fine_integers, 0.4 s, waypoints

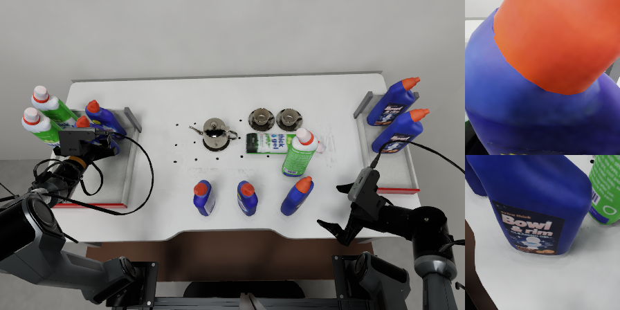R 158 -225 162, 41 56 -72, 81 -59 0, 99. L 387 423 143, 86 -1 -51, -3 -100 -3, 68. Camera -11 7 862, 41 2 -91, -2 -100 -3
15817,-22455,16194,-23489,-11911,-9519,9934,38707,42304,14309,-27173,730,-15503,6797

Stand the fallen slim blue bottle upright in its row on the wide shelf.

16180,-22045,15987,-23505,-11916,-9536,9940,38779,42287,13747,-27168,585,-15612,2780
